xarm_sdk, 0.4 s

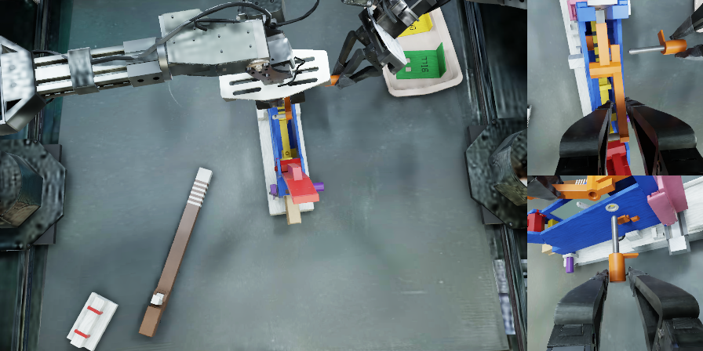R 151 -129 128, -39 70 -60, 86 4 -52, 15. L 96 -35 173, 14 -20 -97, 4 -98 21, 8. Camera -199 8 874, 24 0 -97, -4 -100 -1
right.set_servo_cartesian([150.7, -129.0, 127.7, -139.3, -37.5, 64.9])
right.set_gripper_position(215)
left.set_servo_cartesian([96.3, -35.3, 172.6, 167.6, -7.6, 4.2])
left.set_gripper_position(114)

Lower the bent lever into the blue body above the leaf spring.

right.set_servo_cartesian([150.6, -129.0, 127.7, -139.3, -37.4, 64.8])
right.set_gripper_position(0)
left.set_servo_cartesian([95.7, -39.2, 164.9, 172.6, -7.6, 3.9])
left.set_gripper_position(0)
